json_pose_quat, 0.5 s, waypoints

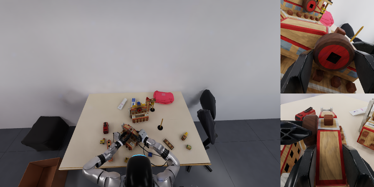R 331 34 134, 58 78 -24, 80 -60 -1, 31. L 333 92 129, 78 -62 -1, -53 -68 50, 51. Camera -61 -8 1004, 70 1 -72, 2 -100 1
{"right": {"position": [0.331, 0.034, 0.134], "rotation": [0.278, -0.706, -0.353, -0.548], "gripper": 0.031}, "left": {"position": [0.333, 0.092, 0.129], "rotation": [0.397, 0.709, -0.050, 0.581], "gripper": 0.051}}

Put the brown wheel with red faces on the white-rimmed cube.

{"right": {"gripper": 0.000}, "left": {"position": [0.332, 0.092, 0.130], "rotation": [0.398, 0.708, -0.052, 0.581], "gripper": 0.072}}
